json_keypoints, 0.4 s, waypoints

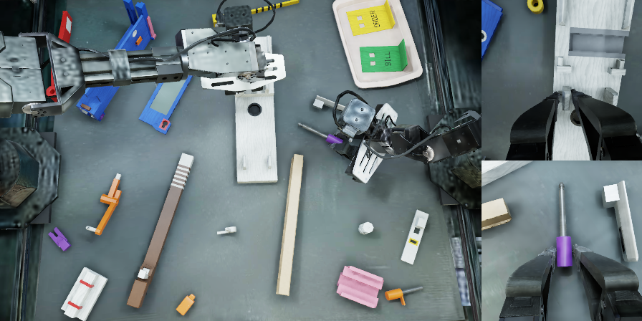R 48 -190 15, 33 56 -76, 86 -50 0, 15. L 162 -4 54, 27 2 -96, 9 -100 1, 9. Camera -199 8 874, 24 0 -97, -4 -100 -1
{"right": {"points": [8.9, -257.3, 106.0, 33.1, -181.3, 14.6, 63.7, -199.1, 14.8]}, "left": {"points": [129.0, -6.2, 169.5, 162.9, -18.5, 54.1, 160.3, 10.2, 53.9]}}

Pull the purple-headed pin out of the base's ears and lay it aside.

{"right": {"points": [8.9, -257.3, 106.0, 39.7, -185.0, 14.7, 57.0, -195.1, 14.8]}, "left": {"points": [122.5, -5.9, 170.8, 155.2, -14.7, 55.2, 153.6, 5.2, 55.0]}}
